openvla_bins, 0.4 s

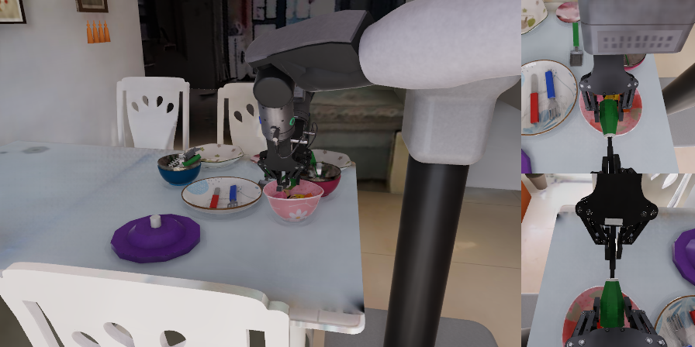R 61 8 880, -14 91 -40, -98 -7 19, 33. L 46 12 803, 11 63 77, 98 6 -19, 8. Camera 431, 0 -93 -36

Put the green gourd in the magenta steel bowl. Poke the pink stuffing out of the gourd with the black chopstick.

128 129 129 129 129 128 0 123 131 96 128 128 128 0
